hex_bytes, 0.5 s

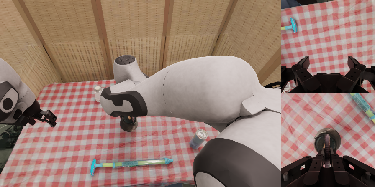R -60 649 427, -3 100 1, -69 -1 -72, 10. L -409 583 323, 0 100 0, -99 0 10, 85. Camera 834, 0 76 65, 100 0 0

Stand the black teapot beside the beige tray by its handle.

5499CB8267F97FC7FEFFF800800800800800800014
